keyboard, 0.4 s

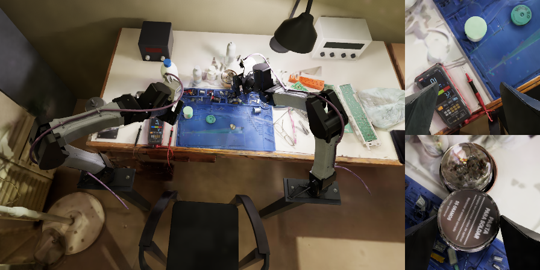R 186 917 697, -45 50 74, 85 -1 52, 77. L -120 826 488, 40 70 59, 83 -1 -55, 75. Camera 984, 1 91 42, 100 -1 0

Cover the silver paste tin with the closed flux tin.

R> x12 L> a44 r16 s3 k1 q1 j1
